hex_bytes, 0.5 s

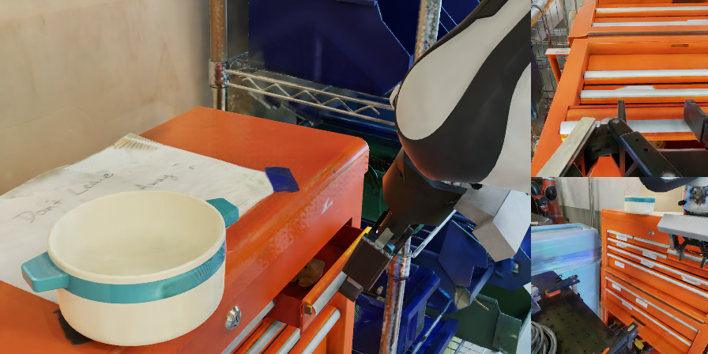R 103 402 601, -36 91 21, -50 0 -86, 59. Camera 619, 0 43 90, 100 0 0

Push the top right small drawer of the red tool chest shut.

6EA7FF8887F27737F557C
